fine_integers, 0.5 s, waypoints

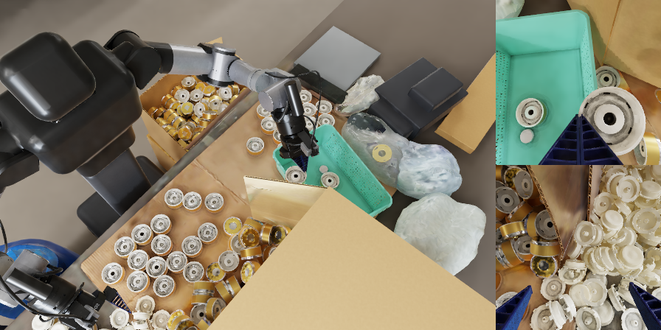R 434 -330 213, 77 19 -61, 25 -97 1, 103. L 520 387 214, 61 -19 -77, -36 -93 -5, 2. Camera 732 -133 1288, -30 34 -89, 75 66 0
43381,-33002,21324,-27093,-3520,-13370,10340,52033,38666,21441,28294,-5538,10389,230

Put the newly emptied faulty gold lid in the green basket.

43381,-33002,21324,-27093,-3520,-13370,10340,53469,47571,14229,29319,-2638,9315,0
